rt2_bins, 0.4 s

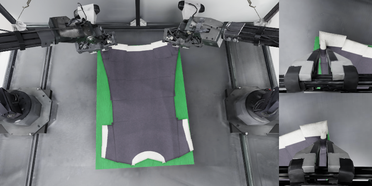R 269 -169 108, 29 0 -96, -15 -99 -4, 11. L 252 155 108, 29 2 -96, 23 -97 5, 11. Camera -156 -7 799, 29 0 -96, 0 -100 0

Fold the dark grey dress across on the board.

0 129 127 127 127 133 127 255 129 129 128 128 133 128 255
